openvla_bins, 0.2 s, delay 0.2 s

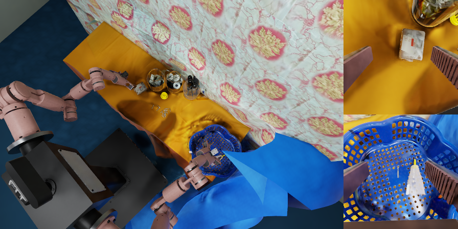R 251 205 1234, 52 -8 85, 50 83 -23, 81. L -255 -204 1374, 38 3 92, 65 70 -29, 81. Camera 1365, 0 -27 -96

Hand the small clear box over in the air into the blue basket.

128 128 128 128 128 128 255 134 135 134 134 129 135 255
